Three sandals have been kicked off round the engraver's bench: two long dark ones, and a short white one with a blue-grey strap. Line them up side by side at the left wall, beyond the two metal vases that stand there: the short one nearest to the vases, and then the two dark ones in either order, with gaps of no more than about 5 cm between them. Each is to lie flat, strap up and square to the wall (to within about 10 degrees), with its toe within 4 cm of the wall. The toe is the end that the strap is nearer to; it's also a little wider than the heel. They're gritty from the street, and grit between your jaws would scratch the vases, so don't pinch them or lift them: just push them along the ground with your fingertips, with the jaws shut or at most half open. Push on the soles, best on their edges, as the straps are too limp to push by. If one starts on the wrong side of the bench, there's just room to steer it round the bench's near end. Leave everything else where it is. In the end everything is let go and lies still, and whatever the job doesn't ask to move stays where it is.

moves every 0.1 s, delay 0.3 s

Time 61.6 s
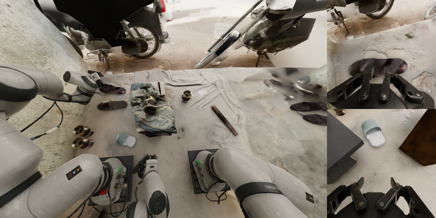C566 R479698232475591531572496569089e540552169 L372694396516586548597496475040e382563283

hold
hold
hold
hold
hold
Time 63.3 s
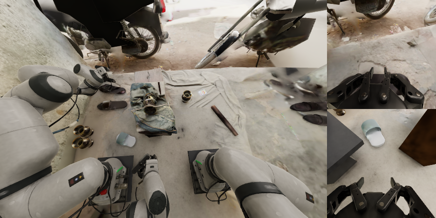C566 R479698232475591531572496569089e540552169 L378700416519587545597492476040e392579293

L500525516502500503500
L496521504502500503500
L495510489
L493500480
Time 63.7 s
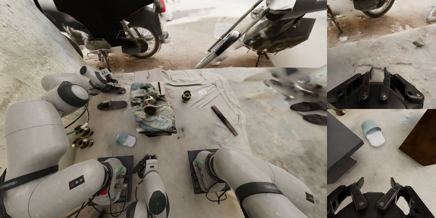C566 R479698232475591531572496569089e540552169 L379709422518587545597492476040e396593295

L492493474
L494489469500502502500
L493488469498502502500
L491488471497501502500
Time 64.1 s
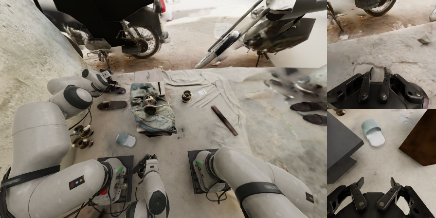C566 R479698232475591531572496569089e540552169 L377714420517587546597493478040e396597295

L488490469496499503500
L484493464495497503500
L480495459494494503500
L478496456493492503500
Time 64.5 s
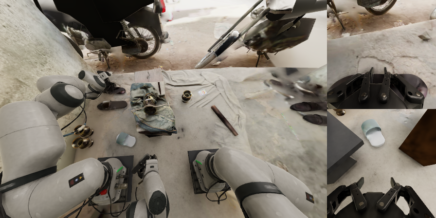C566 R479698232475591531572496569089e540552169 L373713414516588545598492479040e392591293

L477496453494490503500
L476497450494488503500
L482498454495488502500
L488499459496490502500
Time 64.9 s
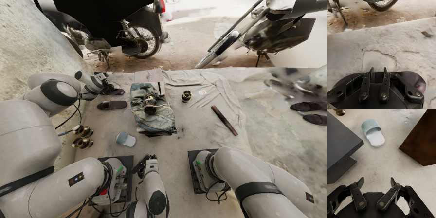C566 R479698232475591531572496569089e540552169 L368712407514590541598493484040e390585292

L495500472497492502500
L500500482497495502500
L501500499498497502500
L501500514498498502500
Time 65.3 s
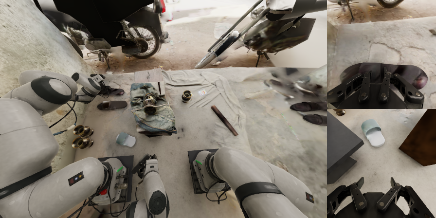C566 R479698232475591531572496569089e540552169 L363712400509591540600493494040e389579291

L502495516
L502490517
L507479510499494495500
L511469501497489489500
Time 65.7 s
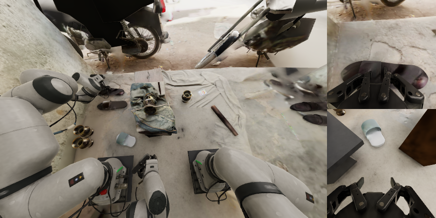C566 R479698232475591531572496569089e540552169 L363712399508592538600493497040e390578292

L515458493495485485500
L520448487494483483500
L524444480493481483500
L528444473491481483500
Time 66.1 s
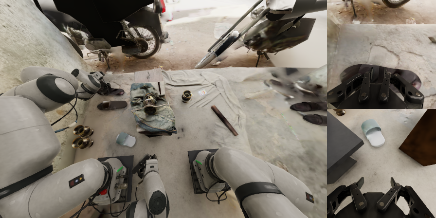C566 R479698232475591531572496569089e540552169 L365707403510592537599488503040e392577293

L531448466490480484500
L532451463489480485500
L532458459487479486500
L531463457486479488500
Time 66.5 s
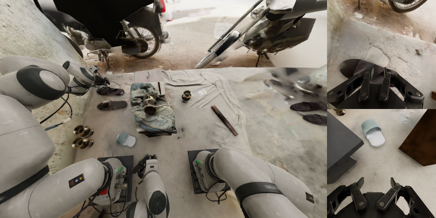C566 R479698232475591531572496569089e540552169 L370693402519592534593472523040e393566291

L531470457486479490500
L532476458486478492500
L533486460486479494500
L530492463487480495500
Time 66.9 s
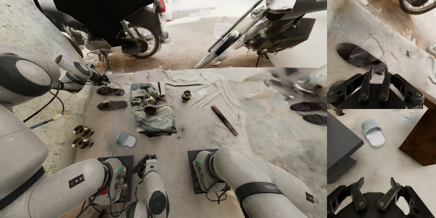C566 R479698232475591531572496569089e540552169 L378683394527592527581463545040e396553287

L525496468490483497500
L520498474492486498500
L515499478494489499500
L512498483496491500500
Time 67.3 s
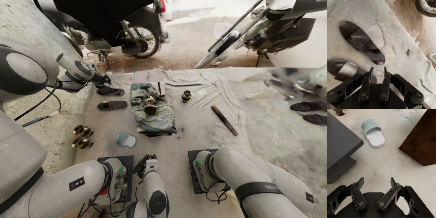C566 R479698232475591531572496569089e540552169 L387680385530594519567466566040e401546285

L510497486497492500500
L509496488498493500500
L508496489499494501500
L508496490499494501500
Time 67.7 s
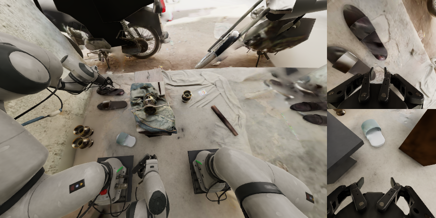C566 R479698232475591531572496569089e540552169 L392683380530594514559470575040e404544285

L507496491499494501500
L505495493500495501500
L503493495501497501500
L501492496502498501500
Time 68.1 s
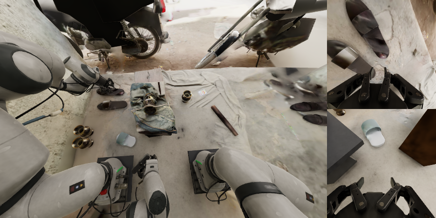C566 R479698232475591531572496569089e540552169 L394684377530595512555473579040e405544286

L500492497502498502500
L500492497502498502500
L501492497502498502500
L501491497502498501500
